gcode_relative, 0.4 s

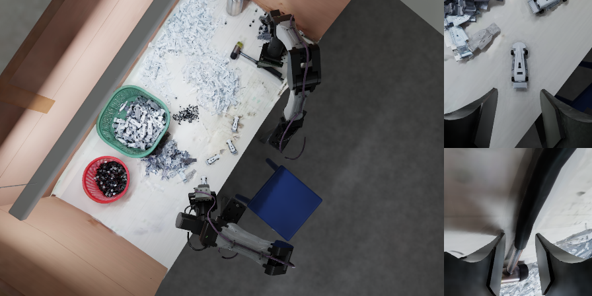R 247 -421 20, -10 29 -95, -26 92 30, 37. L 150 186 53, 44 -60 -67, -80 -60 0, 53. Camera 156 35 1294, 3 -4 -100, -84 -54 0

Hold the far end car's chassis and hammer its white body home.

T1 G91 G1 X0.8 Y-11.0 Z-0.5 A0.0 B-0.2 C-1.3 S23.6
T2 G91 G1 X0.0 Y0.0 Z0.0 A0.0 B0.0 C0.0 S52.0
